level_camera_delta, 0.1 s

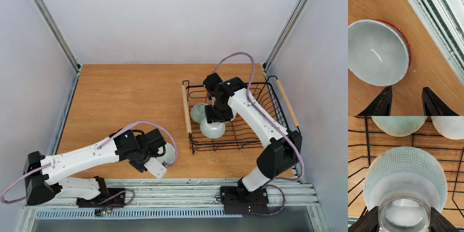R 177 759 422, 0 100 8, 99 -1 11, 46. L -92 797 262, 17 98 13, -58 21 -79, 32. Camera 941, 0 86 51, 100 -1 0

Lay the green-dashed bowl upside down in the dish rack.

R498500502501500501493 L502501501500500499501
